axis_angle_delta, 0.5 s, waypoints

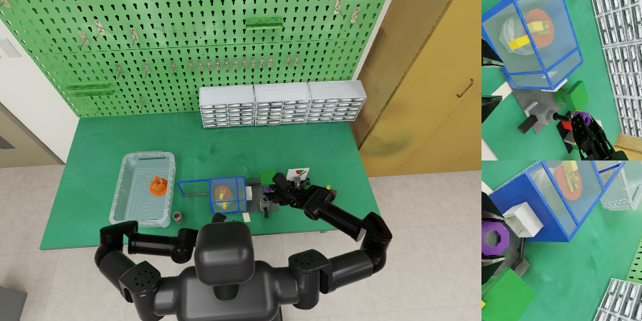R 473 -205 186, 53 56 -64, 73 -69 0, 36. L 322 -7 216, 71 -41 -57, -50 -86 0, 30. Camera -109 -39 1425, 53 -3 -85, -8 -100 -1

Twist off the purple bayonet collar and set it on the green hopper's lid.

right position: 11.1 -2.6 -3.5; rotation: -0.12 -0.83 -0.55 0.6; gripper: 1.9
left position: 2.7 -4.1 -1.4; rotation: -0.29 -0.40 -0.87 3.5; gripper: 2.9
